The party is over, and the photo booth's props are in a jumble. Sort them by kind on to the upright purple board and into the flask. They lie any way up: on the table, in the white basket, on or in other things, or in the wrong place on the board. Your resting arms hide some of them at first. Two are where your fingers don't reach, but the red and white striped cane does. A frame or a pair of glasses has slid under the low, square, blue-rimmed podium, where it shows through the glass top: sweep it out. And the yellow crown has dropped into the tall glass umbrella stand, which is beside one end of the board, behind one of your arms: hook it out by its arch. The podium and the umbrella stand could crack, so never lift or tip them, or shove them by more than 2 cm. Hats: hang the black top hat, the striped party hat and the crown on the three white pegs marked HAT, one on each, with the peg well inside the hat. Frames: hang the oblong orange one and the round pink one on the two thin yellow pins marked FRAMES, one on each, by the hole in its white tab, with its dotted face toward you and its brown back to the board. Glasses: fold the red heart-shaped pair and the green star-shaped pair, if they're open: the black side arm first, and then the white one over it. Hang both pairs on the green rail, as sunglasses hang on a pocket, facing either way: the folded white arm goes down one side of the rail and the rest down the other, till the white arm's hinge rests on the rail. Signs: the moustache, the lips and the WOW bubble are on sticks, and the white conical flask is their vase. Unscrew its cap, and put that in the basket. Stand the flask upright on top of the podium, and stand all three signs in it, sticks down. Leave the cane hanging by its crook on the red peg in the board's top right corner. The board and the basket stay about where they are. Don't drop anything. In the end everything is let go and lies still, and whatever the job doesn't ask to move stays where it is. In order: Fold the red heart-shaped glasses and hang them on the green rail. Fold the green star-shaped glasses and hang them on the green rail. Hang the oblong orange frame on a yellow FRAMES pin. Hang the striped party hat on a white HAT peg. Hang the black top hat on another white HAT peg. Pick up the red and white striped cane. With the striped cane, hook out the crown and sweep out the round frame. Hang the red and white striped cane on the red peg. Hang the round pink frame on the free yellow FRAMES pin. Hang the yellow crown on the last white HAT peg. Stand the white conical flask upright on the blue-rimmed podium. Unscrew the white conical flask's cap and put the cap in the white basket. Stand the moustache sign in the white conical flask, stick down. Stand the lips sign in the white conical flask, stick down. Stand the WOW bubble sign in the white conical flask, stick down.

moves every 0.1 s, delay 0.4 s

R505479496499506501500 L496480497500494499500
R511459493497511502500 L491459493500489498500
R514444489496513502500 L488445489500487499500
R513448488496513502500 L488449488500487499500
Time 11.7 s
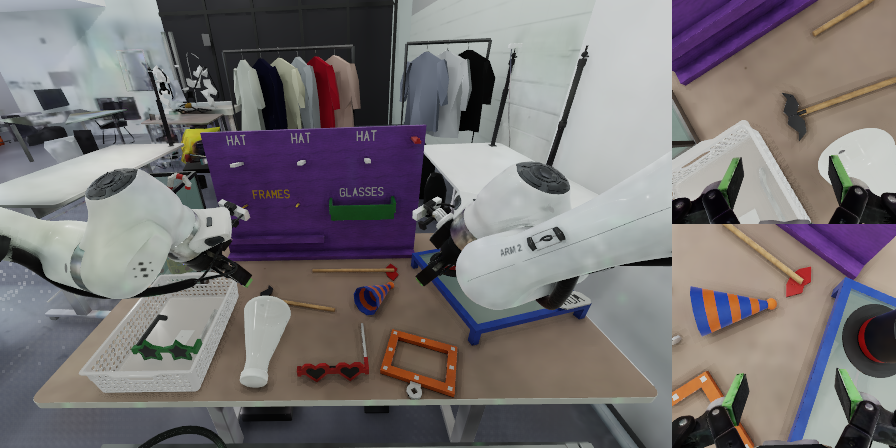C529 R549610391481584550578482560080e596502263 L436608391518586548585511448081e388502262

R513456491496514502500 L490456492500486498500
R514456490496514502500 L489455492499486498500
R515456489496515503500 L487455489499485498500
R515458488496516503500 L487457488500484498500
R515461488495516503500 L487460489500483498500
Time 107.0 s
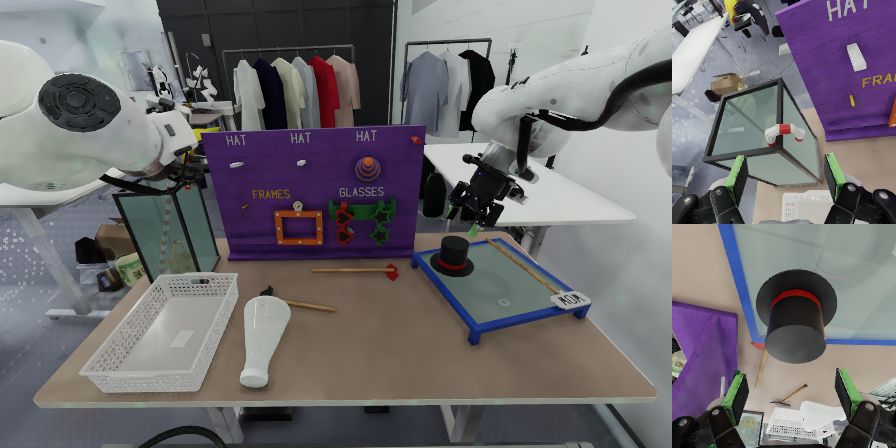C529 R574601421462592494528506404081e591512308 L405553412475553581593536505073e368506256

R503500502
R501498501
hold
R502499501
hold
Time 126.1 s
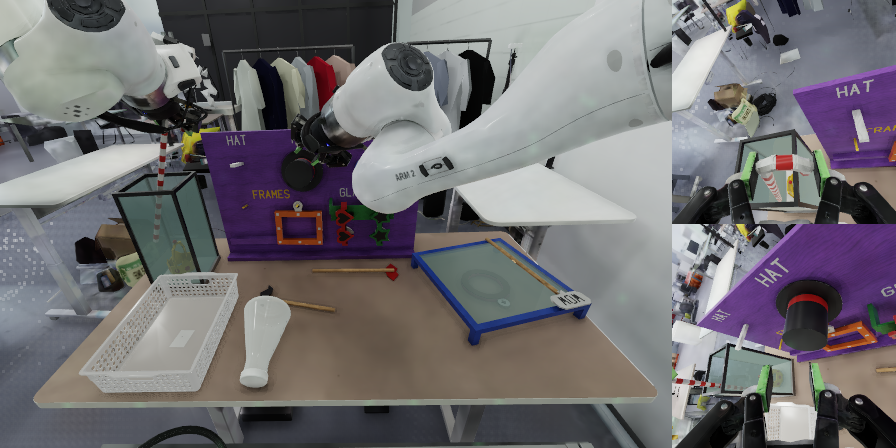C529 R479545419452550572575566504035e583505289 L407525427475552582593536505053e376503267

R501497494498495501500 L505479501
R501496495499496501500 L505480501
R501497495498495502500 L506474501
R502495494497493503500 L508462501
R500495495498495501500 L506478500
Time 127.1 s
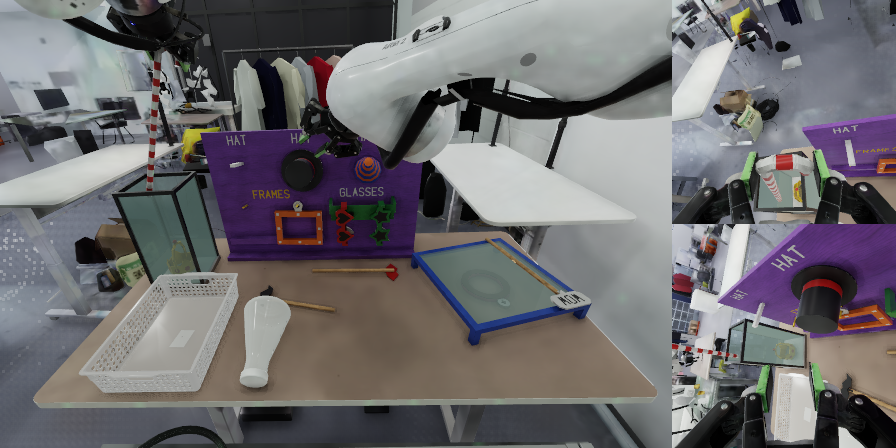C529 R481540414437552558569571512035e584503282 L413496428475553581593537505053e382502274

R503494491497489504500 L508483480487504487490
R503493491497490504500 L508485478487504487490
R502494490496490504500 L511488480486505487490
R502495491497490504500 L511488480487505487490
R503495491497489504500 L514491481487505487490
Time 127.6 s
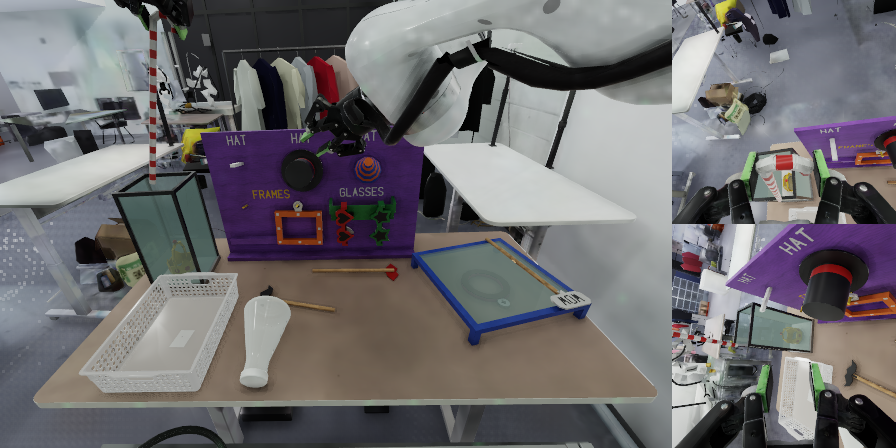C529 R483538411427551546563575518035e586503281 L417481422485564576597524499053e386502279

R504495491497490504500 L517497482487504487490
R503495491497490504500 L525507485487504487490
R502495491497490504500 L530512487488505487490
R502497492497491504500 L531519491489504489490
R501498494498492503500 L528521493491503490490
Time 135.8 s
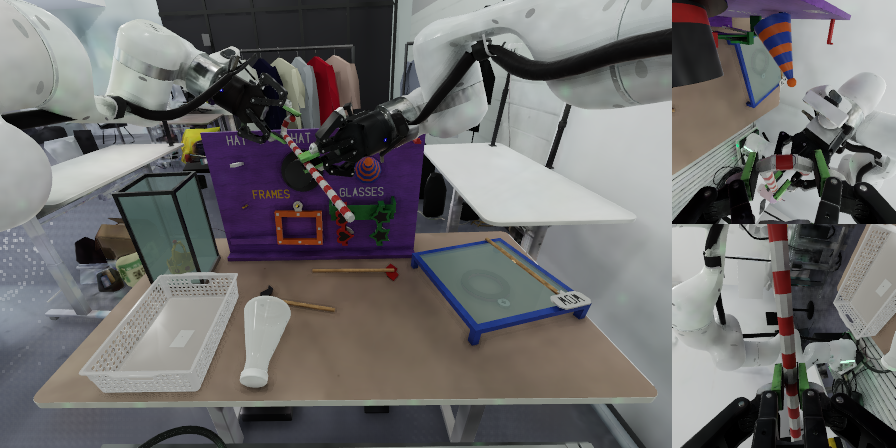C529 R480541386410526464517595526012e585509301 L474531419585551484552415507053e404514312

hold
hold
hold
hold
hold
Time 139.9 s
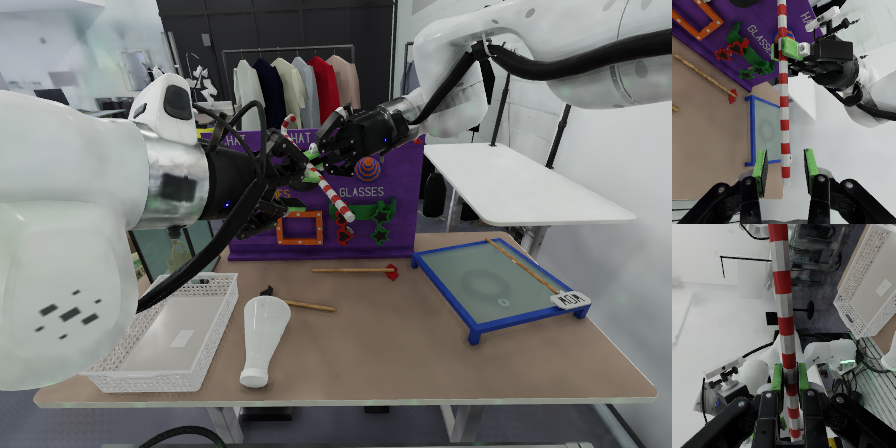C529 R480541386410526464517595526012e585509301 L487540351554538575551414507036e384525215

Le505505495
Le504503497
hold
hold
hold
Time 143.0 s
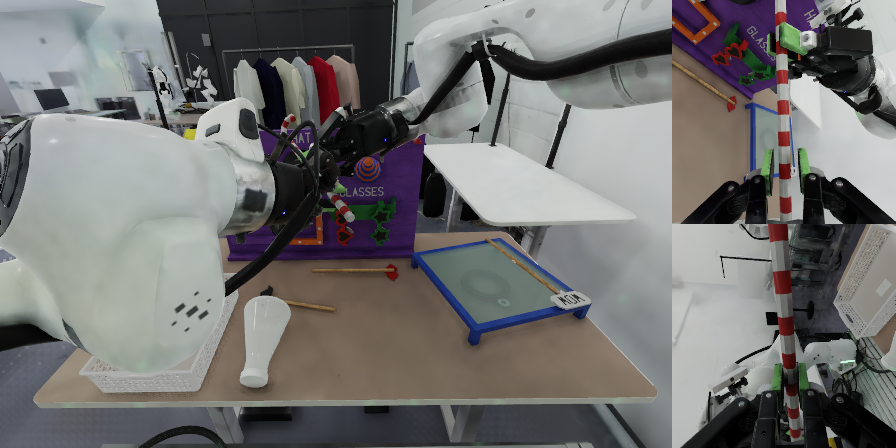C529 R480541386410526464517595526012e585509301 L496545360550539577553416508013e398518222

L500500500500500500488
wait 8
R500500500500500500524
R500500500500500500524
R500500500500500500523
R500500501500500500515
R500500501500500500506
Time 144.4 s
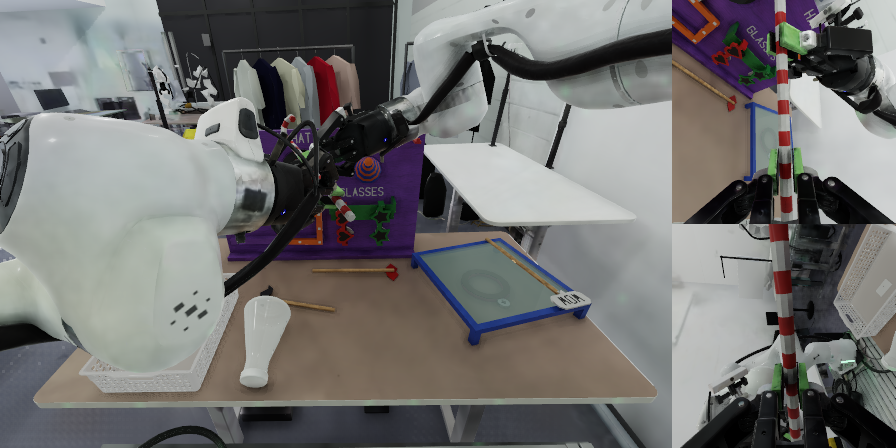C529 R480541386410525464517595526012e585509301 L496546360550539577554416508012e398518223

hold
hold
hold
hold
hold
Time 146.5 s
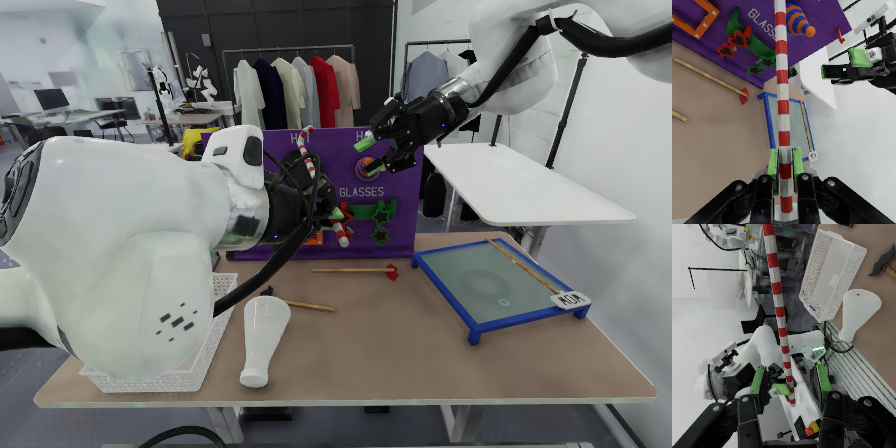C529 R511543389415546475539588528045e592504289 L495558357554548569567426498012e390512231

R526509491502505492500 L498522499500508508490
R528512493502505489500 L498526499501510510490
R525511493502505491500 L498526499500509508490
R526508492503505492500 L499526501500508507490
R529512492503505490500 L499528501500510509490
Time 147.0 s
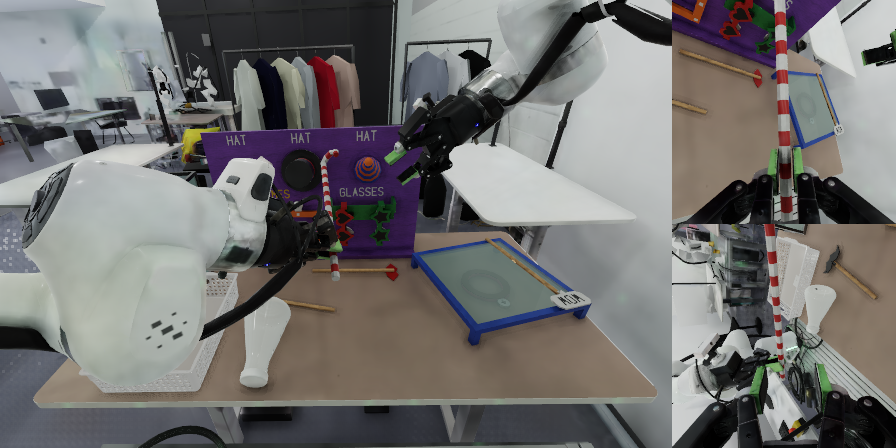C529 R524548386421559485554579527045e595502278 L494569356557556560577437487012e385508241

R526511493502505491500 L498527502500509508490
R524509492502505491500 L499526504500508507490
R528512494503505490500 L500529503501510508490
R526510493503505491500 L499530504500509508490
R526509492502505491500 L498528507501508508490
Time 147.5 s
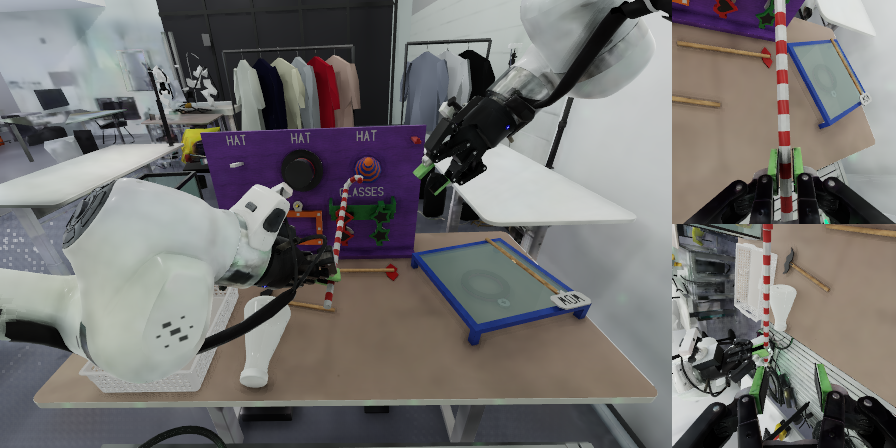C529 R539553383432573494569567525045e596502268 L493585356556566550583450474012e384504252

R528512493502505490500 L499529505501510509490
R526511494502504491500 L499528504500508508490
R526510492503505491500 L500526507500508508490
R529511492503506489500 L501525507500510510490
R525510493503505491500 L500523506500508508490
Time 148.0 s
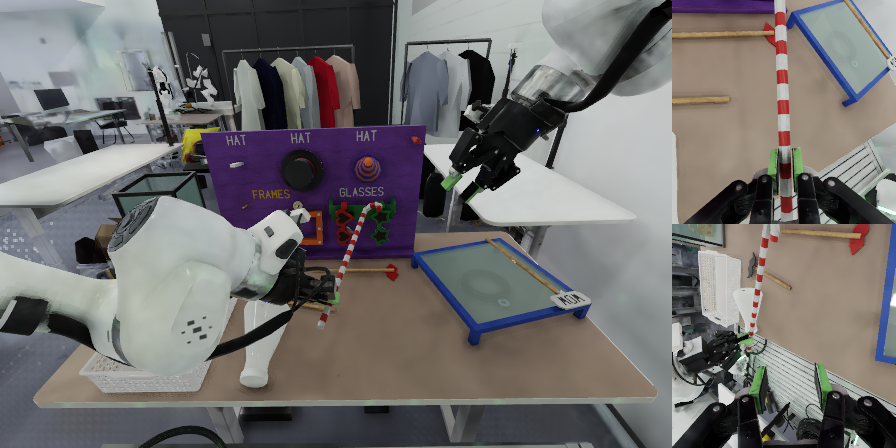C529 R553558380445584503582553521045e596502258 L492600357553574542584464459012e388502265

R525510493502504491500 L501518508500508508490
R530512494503505490500 L500518507500510509490
R526510493503505491500 L499515508500508508490
R525510491503505491500 L501512510501508508490
R528511493502506489500 L501512508500510510490
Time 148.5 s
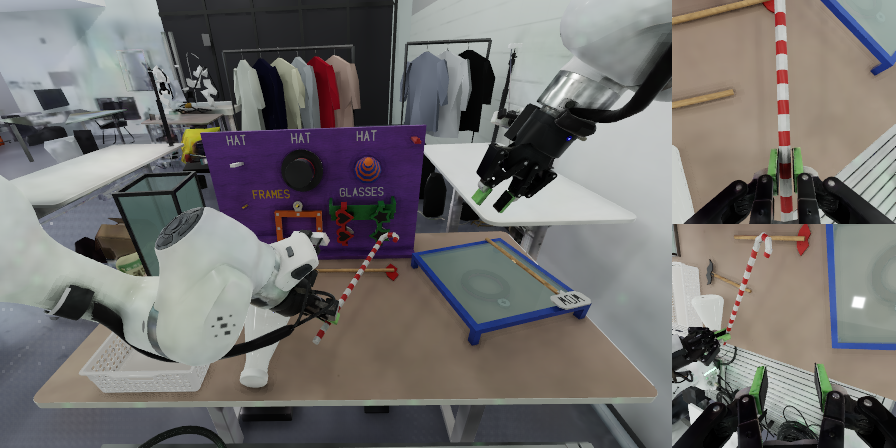C529 R567562377460591511591538516045e595504249 L492613360547582534581476446012e395502274

R526511495502505491500 L500510509499508509490
R525510493503504492500 L501509511500508508490
R526509493503504491500 L501510506501509508490
R526510493503505491500 L500509508500508508490
R512506496501503495500 L501504507500504505490
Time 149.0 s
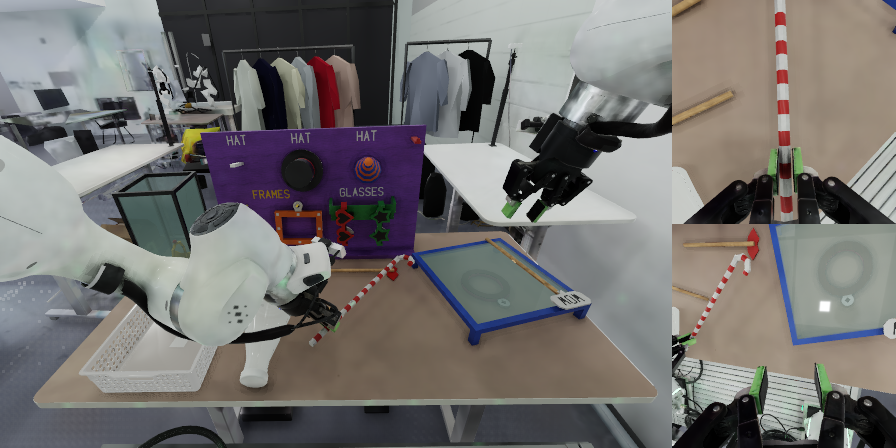C529 R582568374478596518597521508045e593506242 L491620365537589527574489433012e400502279

R510505498501502496500 L502503504500503504490
R512504497501502496500 L500504503500504504490
R514505496501502495500 L500505504499504504490
R509505496501502496500 L501504505500503503490
R507504498501502497500 L501503503500502502490
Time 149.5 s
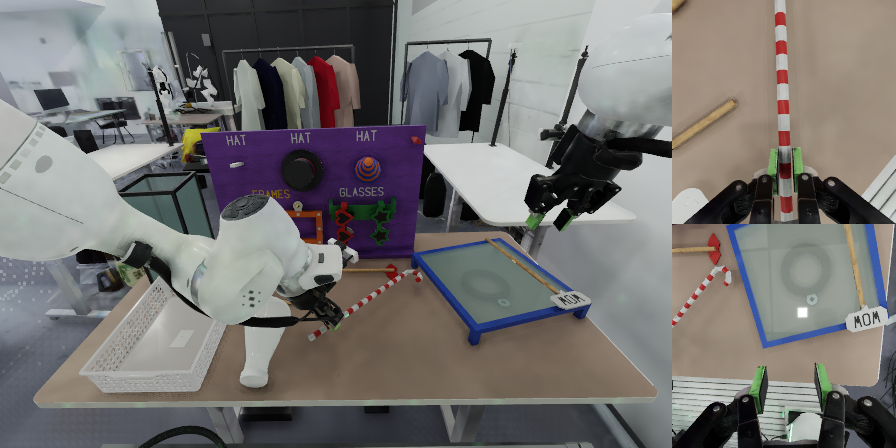C529 R592571372490597523599510503045e590509237 L491624367530592524566498425012e403503284

R508504498501501497500 L501502502500502502490
R508503498501501497500 L500502503500502502490
R506503498501501497500 L500502503500502502490
R506503498 L500503503500502502490
R504502498 L501501502
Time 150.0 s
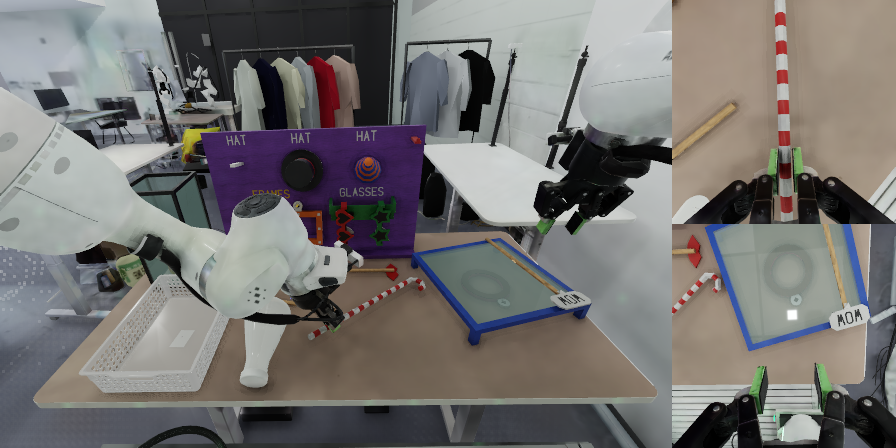C529 R598573371497597524600503500045e588509235 L491626369526594522562501422012e405504287

R502501499
hold
hold
hold
hold
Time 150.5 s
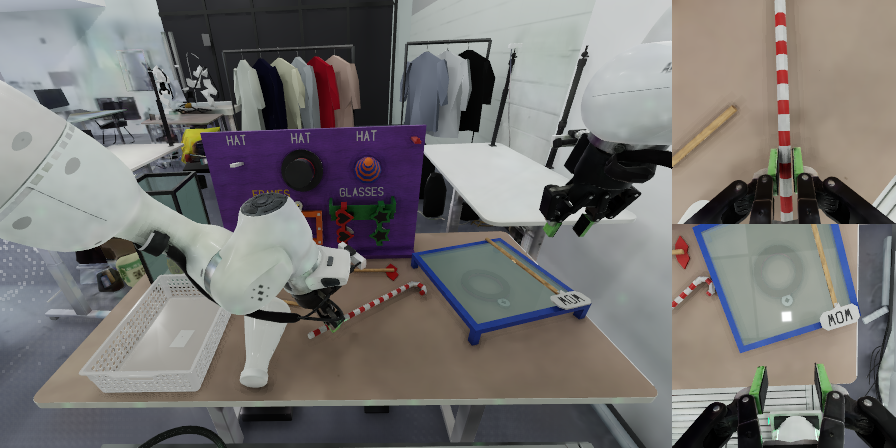C529 R600573370499597525600501499045e587510235 L491627370524595521560503420012e406504288

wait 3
L503505501
L505509503501501499490
L514509510
L520505515
L524501517
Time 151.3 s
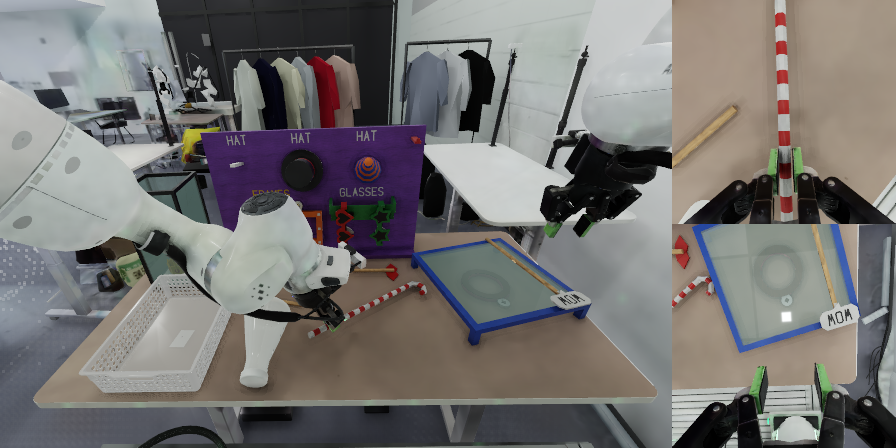C529 R600573370500597525600501499045e587510234 L491627370524595521560503420012e407505289

L522502516501499499490
L524503517
L528504520
L521502515
L520502516500500500490
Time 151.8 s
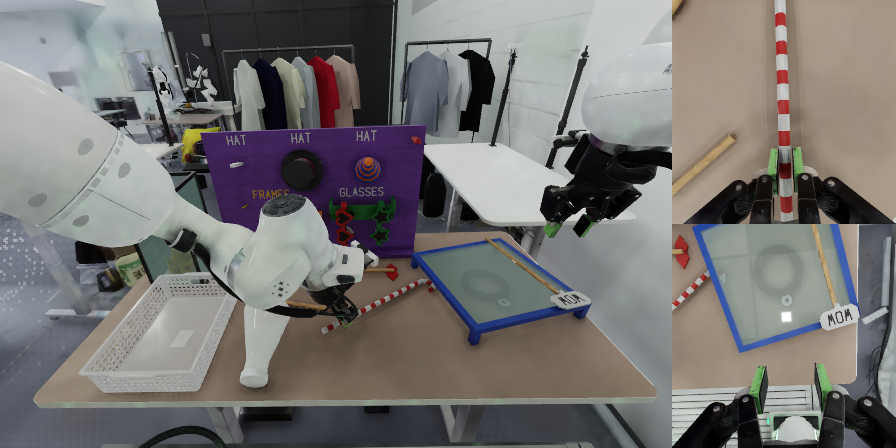C529 R600573370500597525600501499045e587510234 L500630376526594522559503420012e413508296

L522502517501500499490
L525503518
L526505518
L526502519501500499490
L524501518
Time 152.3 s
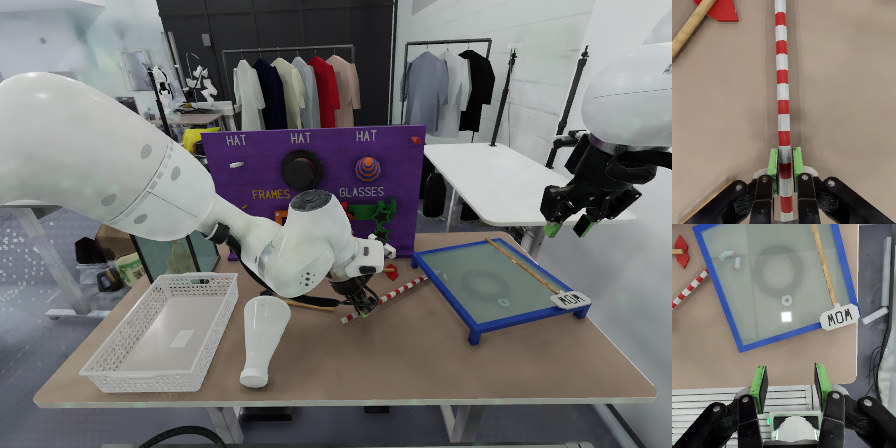C529 R600573370500597525600501499045e587510234 L512631385527593523559503420012e419514304

L524505518
L526503519501499500490
L525501518
L525503518501500499490
L525503520
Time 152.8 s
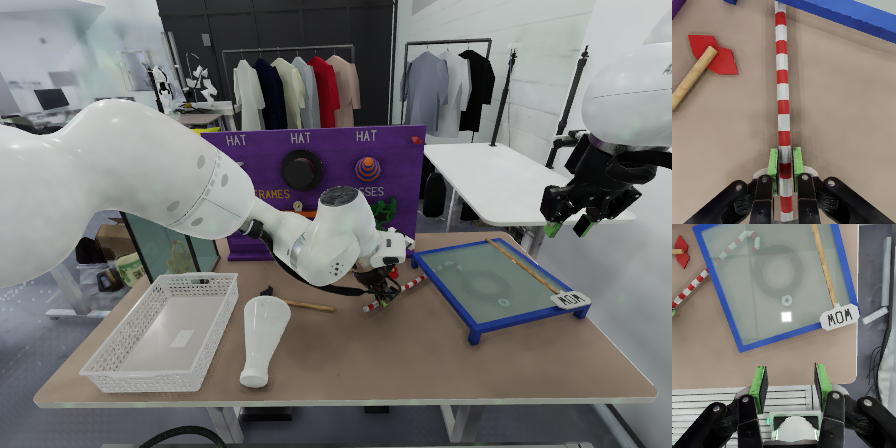C529 R600573370500597525600501499045e587510234 L524633394529593524559502419012e427522311

L522502518
L523504515
L523503515501500499490
L526505519
L526507519
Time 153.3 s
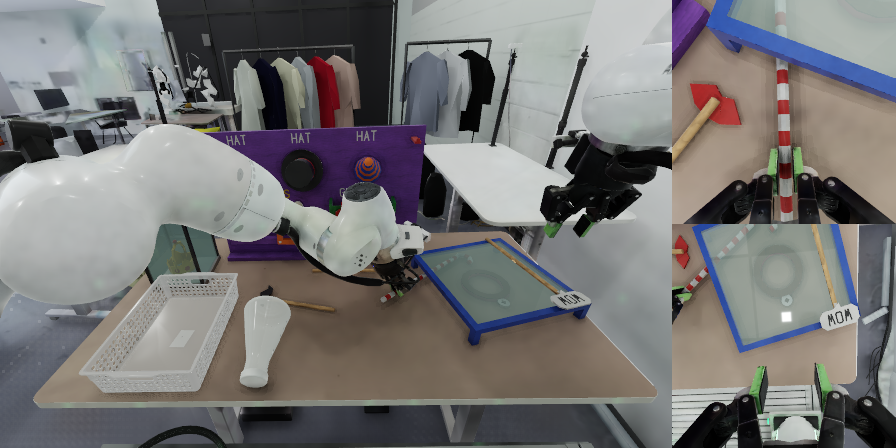C529 R600573370500597525600501499045e587510234 L537634404530592525560503420012e435532318

L520503503501505500490
L513500486501510500490
L506499473500512500490
L504499474500513500490
L505500474500513500490
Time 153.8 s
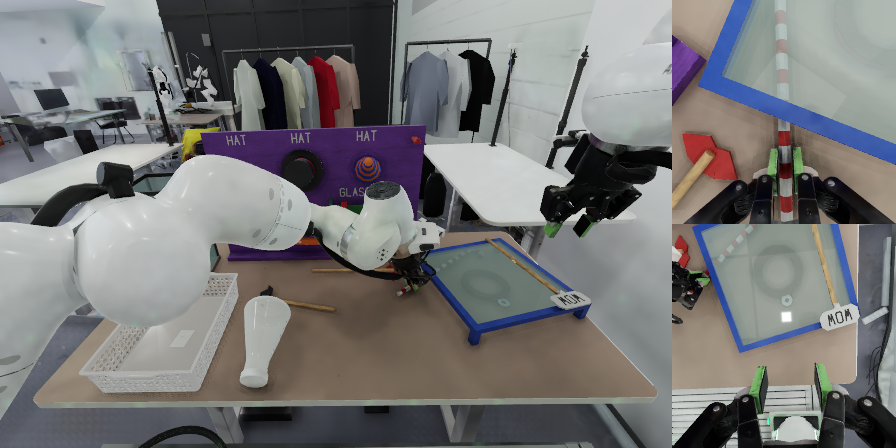C529 R600573370500597525600501499045e587510234 L548637412531591525557503418012e440542322

L507500473499513499490
L506499472499512499490
L505499473500512499490
L505500473500510500490
L506500471500508500490
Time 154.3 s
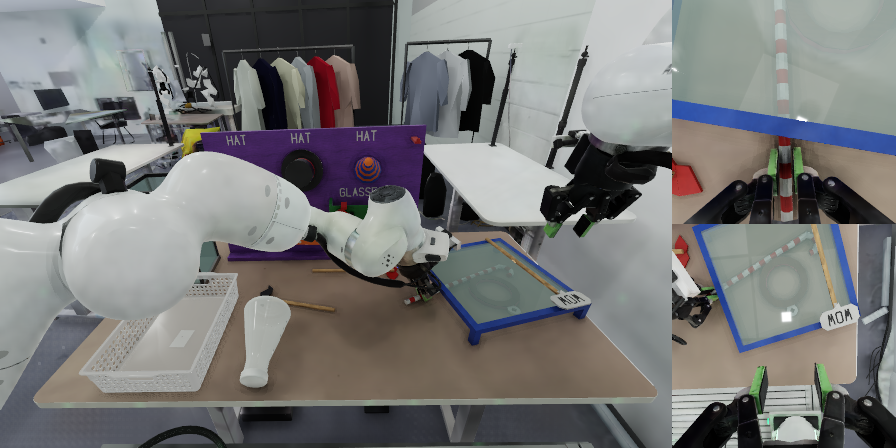C529 R600573370500597525600501499045e587510234 L552637398536592517536503407012e439540322

L505499472500506500490
L503499473500504500490
L501500483
L501500486501501499490
L501500487
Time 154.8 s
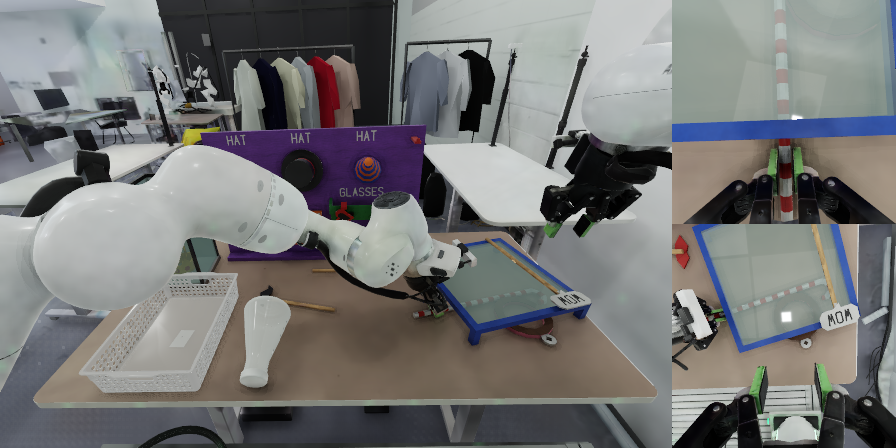C529 R600573370500597525600501499045e587510234 L555636384539592510520502402012e437536320

L502500484500502500490
L502499487
L501499494
L500500494501501500490
L500500493501503500490
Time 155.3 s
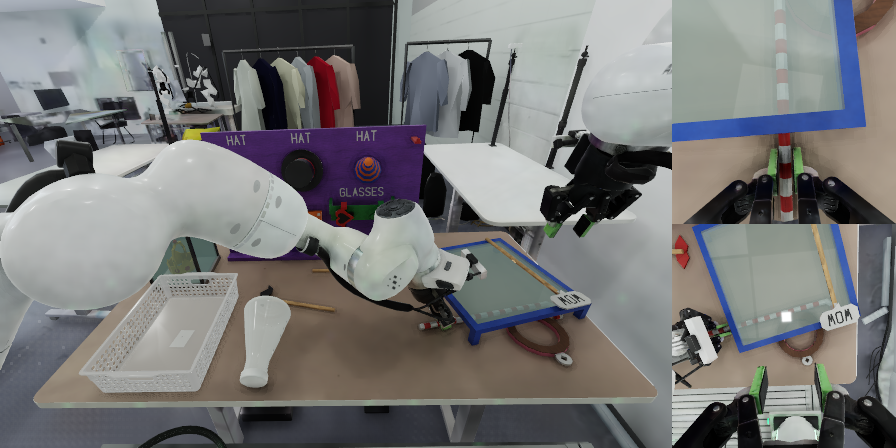C529 R600573370500597525600501499045e587510234 L556636375539591509517503401012e437533318

L501500491500503500490
L501500492500503500490
L500500494
L500500497500506500490
L499499501500510500490
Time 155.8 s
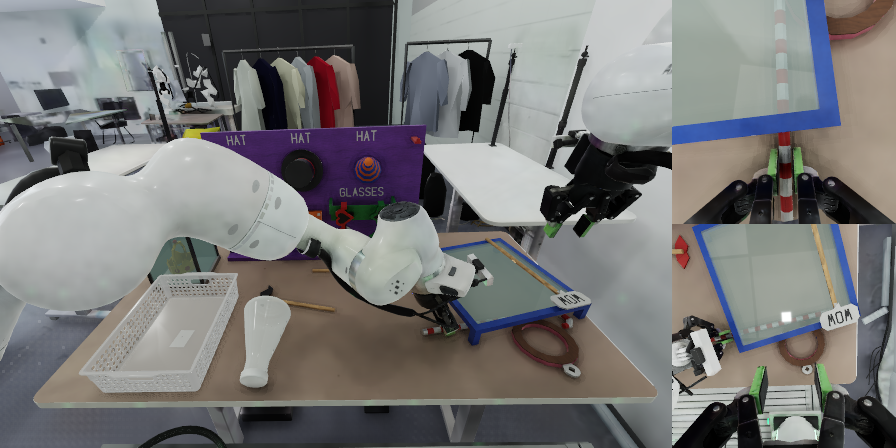C529 R600573370500597525600501499045e587510234 L557636372539592508513503401012e436533317

L500499502499507499490
L501500500
L502501496
L501500498
hold
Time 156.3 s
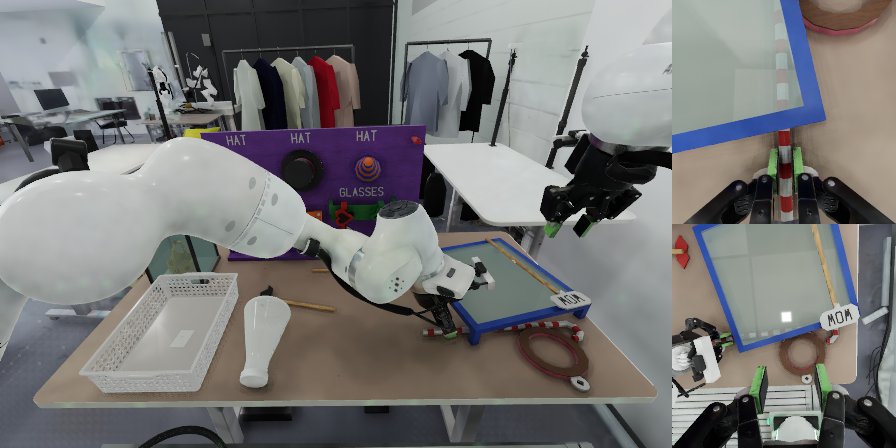C529 R600573370500597525600501499045e587510234 L557636372540592504503503400012e435533318

hold
hold
hold
hold
hold
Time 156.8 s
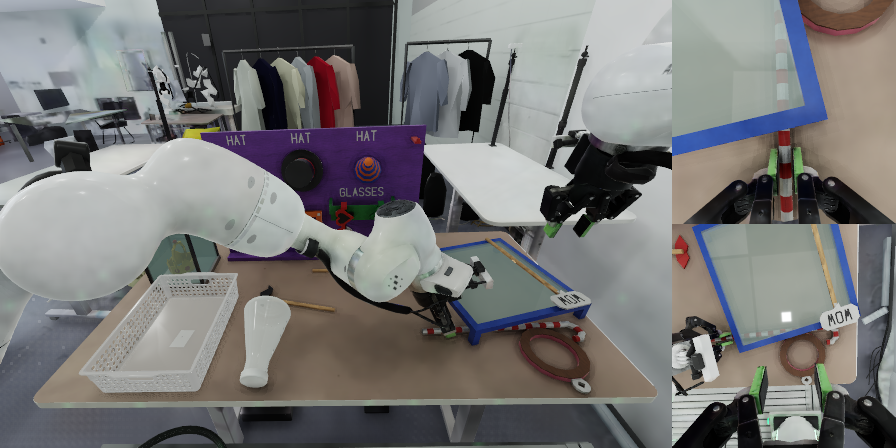C529 R600573370500597525600501499045e587510234 L557636371541591503503503400012e435533319

L496499514500492501490
L492498528500485502490
L479496521501489502490
L469496504501495503490
L469497496500497502490
L470496496
L471498494500500501490
L464497492
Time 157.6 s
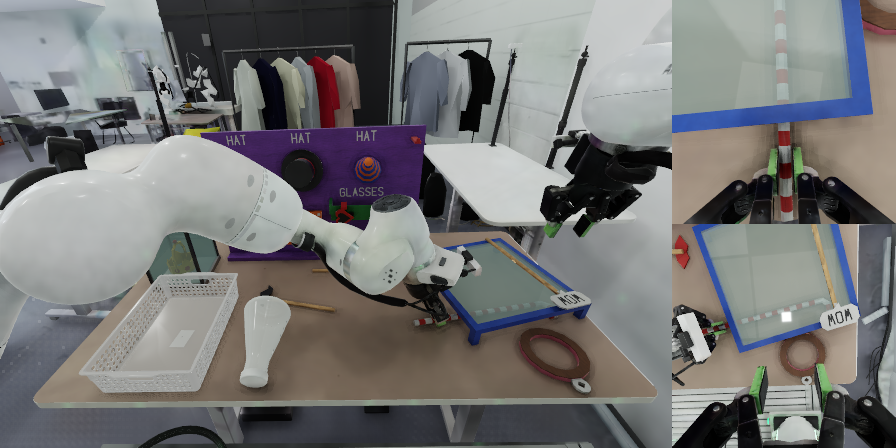C529 R600573370500597525600501499045e587510234 L549635378537592510518503402012e433531317

L476495495
L478496495499501501490
L474498494
L463495492499500502490
L475494494
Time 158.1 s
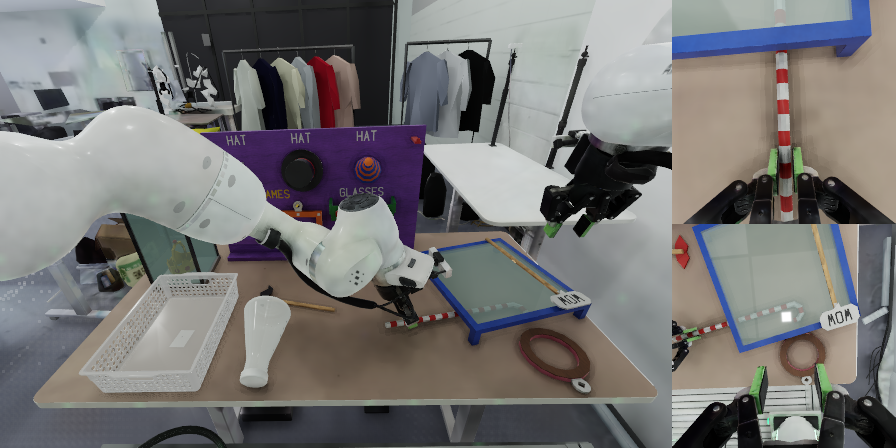C529 R600573370500597525600501499045e587510234 L533633376535593511519504402012e424521312

L480493494500501503490
L477491494499501504490
L464487494499500505490
L477489494499500503490
L480492494499501504490
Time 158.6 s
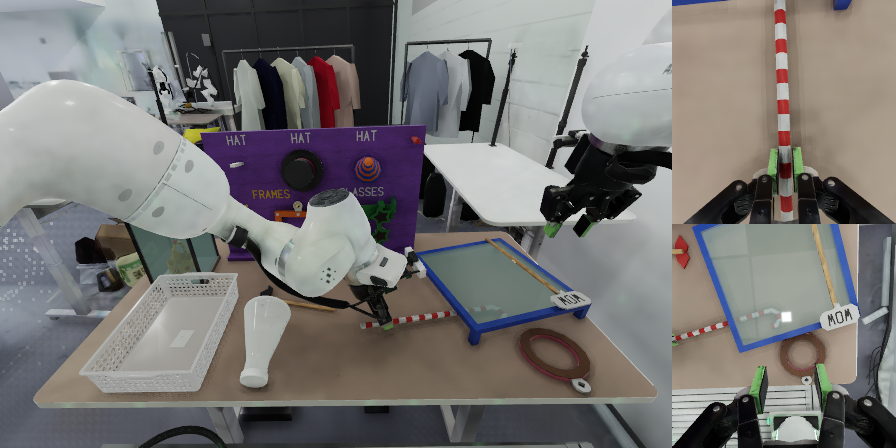C529 R600573370500597525600501499045e587510234 L521631373532594509519504402012e417514306

L477491495498501505490
L466483495499500506490
L478487494500500504490
L475485492499501506490
L464479493497501510490
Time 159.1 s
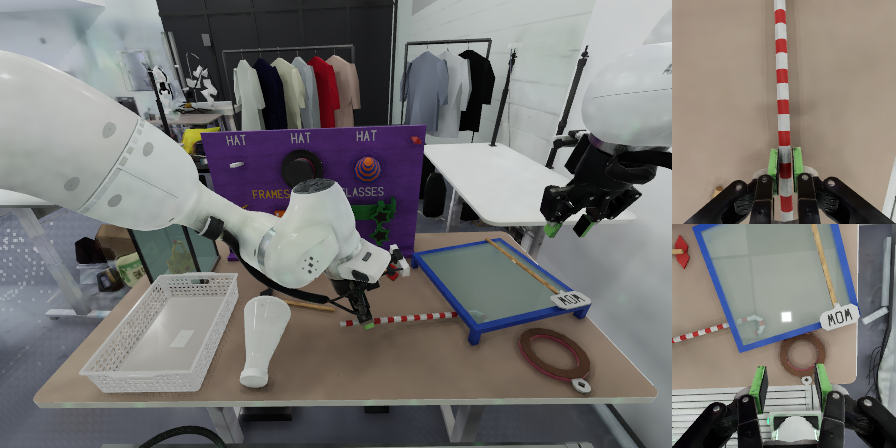C529 R600573370500597525600501499045e587510234 L507626371524597508518503402012e412509298

L460459495498500512490
L471451494499500510490
L485451497499502509490
L487450502499503508490
L485447510502509508490
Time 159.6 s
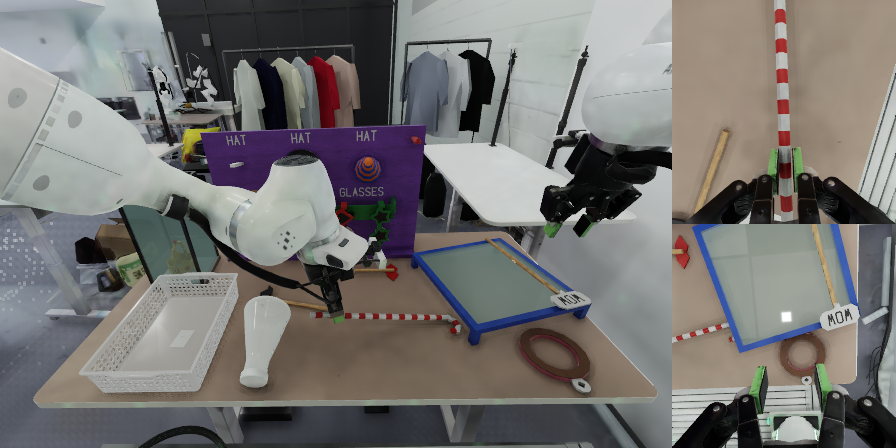C529 R600573370500597525600501499045e587510234 L490613367511599505518503402012e406505288

L481449514504514507490
L478452516505516507490
L479451516504516507490
L480450515505516507490
L480450516505516507490
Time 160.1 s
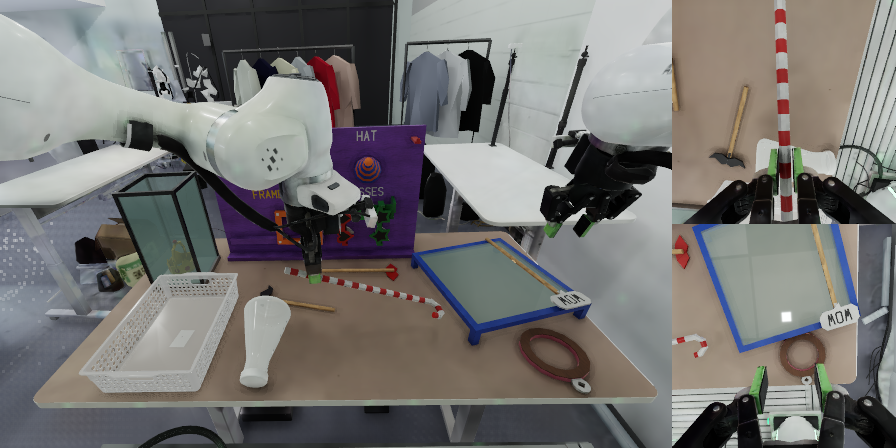C529 R600573370500597525600501499045e587510234 L482587369498600508505508400012e402502278

L479451516505516507490
L479450516505516507490
L480450517505516507490
L480451516505516507490
L480451516504516507490
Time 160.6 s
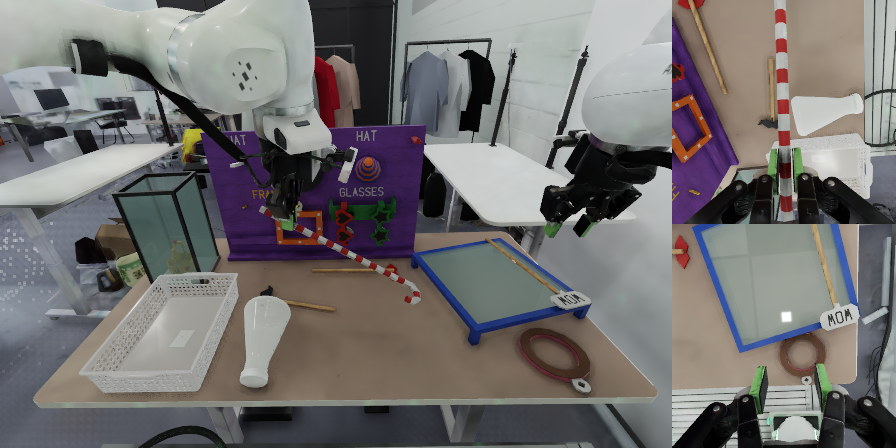C529 R600573370500597525600501499045e587510234 L471561377490598519473516405012e399502274

L479450516505516507490
L477451518506515507490
L476453519506515507490
L474456521506515508490
L473457522507514508490
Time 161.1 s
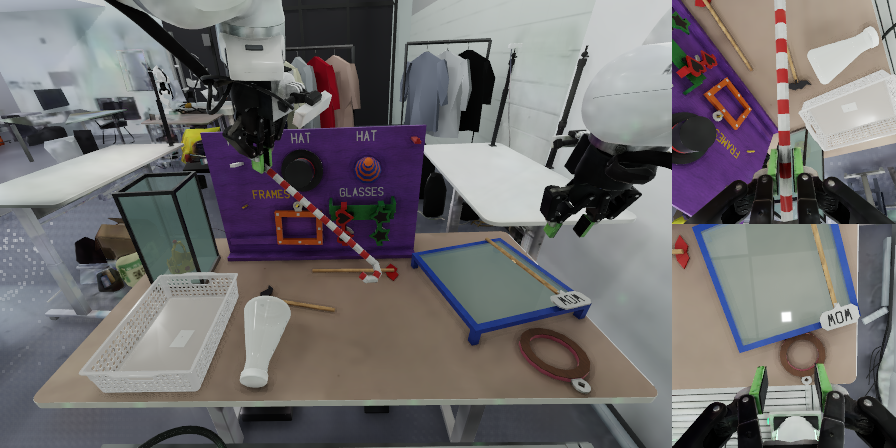C529 R600573370500597525600501499045e587510234 L461535386487594532444519420012e398502273

L471460524509514508490
L469461526510514508490
L467462526510513508490
L468462526510513508490
L468464527510513508490
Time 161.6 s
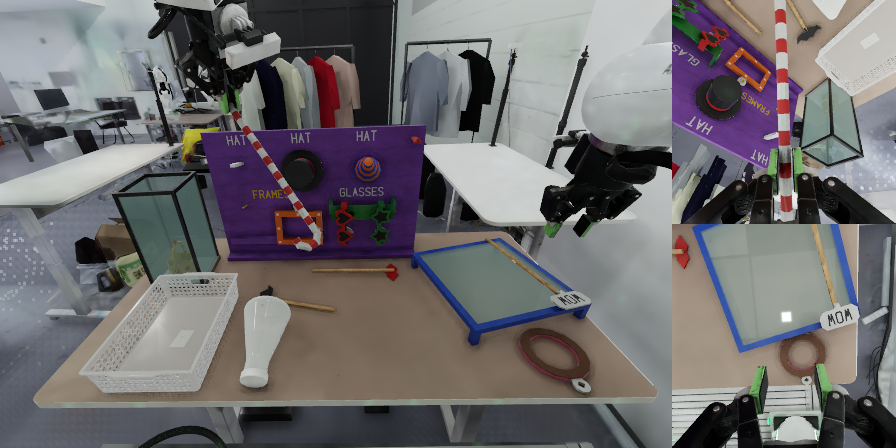C529 R600573370500597525600501499045e587510234 L448511396485587548422519441012e397502273

L467466527510513509490e489500501
L470475525509510509490e490500502
L474483523508507508490
L477489520507505507490
L475492521507504507490
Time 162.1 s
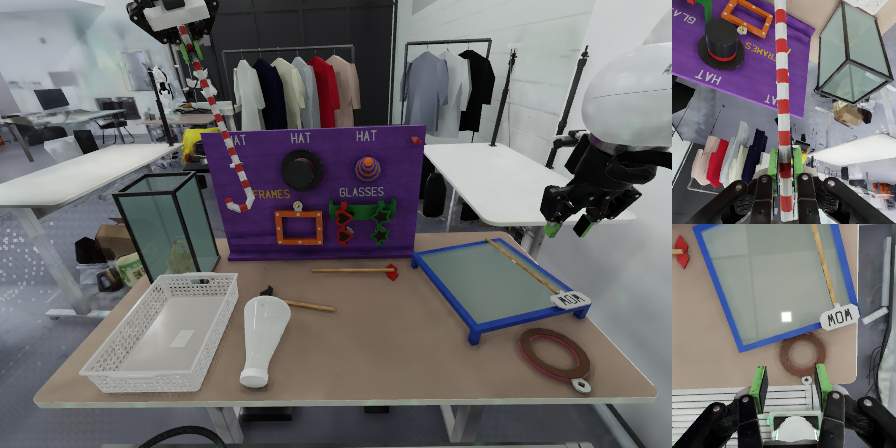C529 R600573370500597525600501499045e587510234 L430492410487574566407515466012e393501271

L473495522507503508490
L473497523507503509490
L473499522507502509490
L472501522507501509490
L474503521507501508490
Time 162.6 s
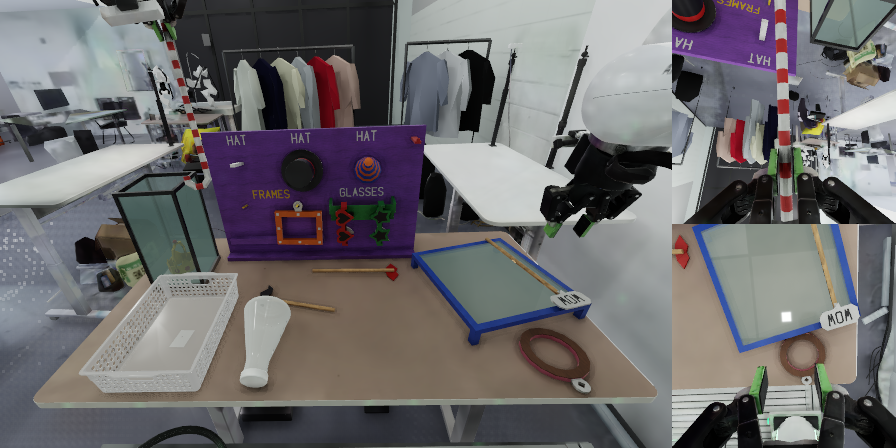C529 R600573370500597525600501499045e587510234 L416485421485563576403505476012e390501271

L483503515505501506490
L486501512504501505490
L487500511504500505490
L485501513504500504490
L489502511503500504490
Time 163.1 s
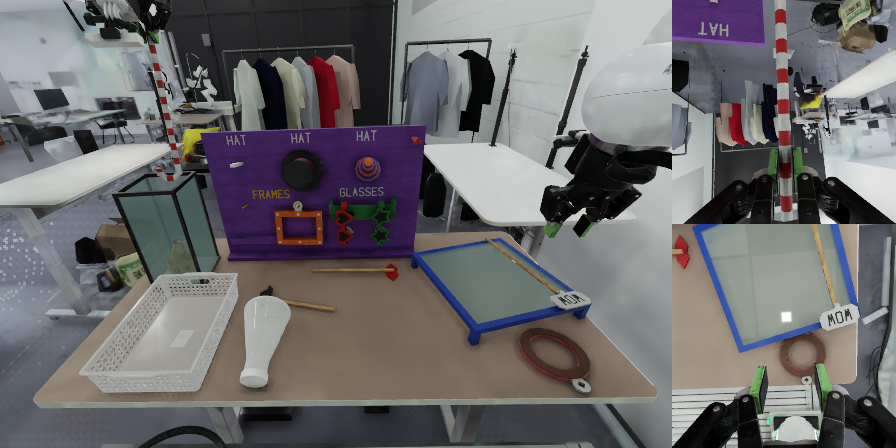C529 R600573370500597525600501499045e587510234 L403486431479551583402494479012e389501272

L492500508502500503490
L493500506502500503490
L494501506502500502490
L494501506502500502490
L494500506502500502490
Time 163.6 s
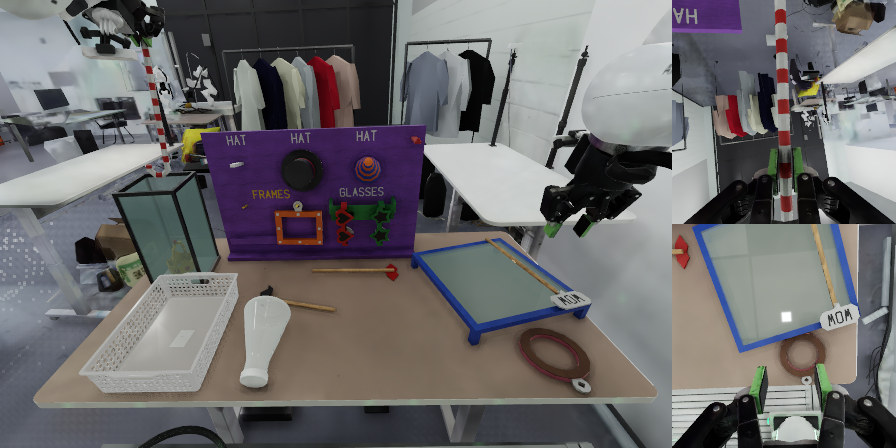C529 R600573370500597525600501499045e587510234 L397486436476545586403489479012e389501272

L494500506502500503490
L497500504
L499500502
hold
hold
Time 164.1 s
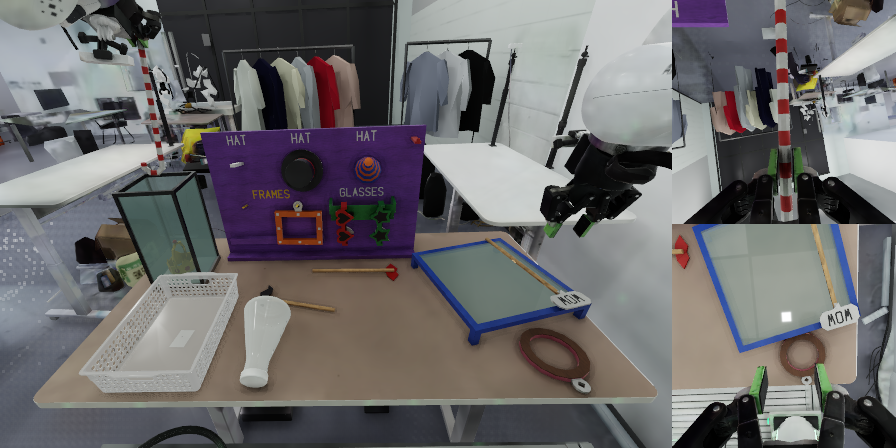C529 R600573370500597525600501499045e587510234 L394487438475542588403486479012e388501273

hold
L499513501500500499490
L498527501500501498490
L498537501501501497490
L497536500502500497490
L499524499
L499524500501500498490
